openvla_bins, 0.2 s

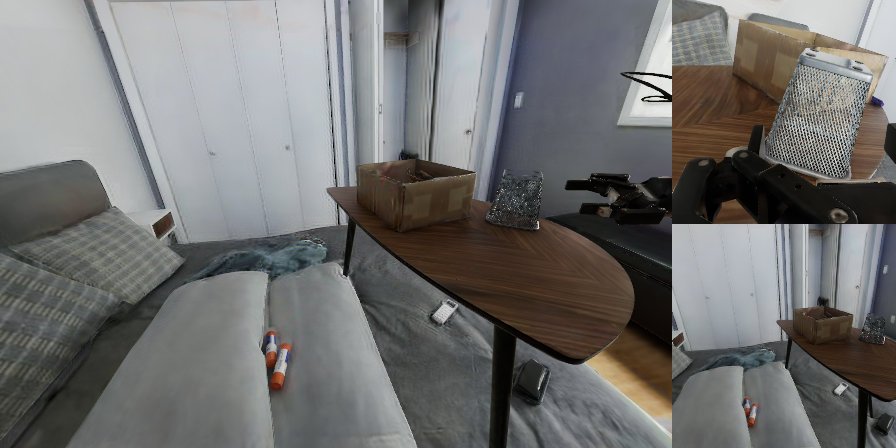R 481 -56 535, -92 -5 38, 33 -59 73, 88. Camera 257, -4 -91 -41

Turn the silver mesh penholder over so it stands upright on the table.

125 128 130 115 138 145 254
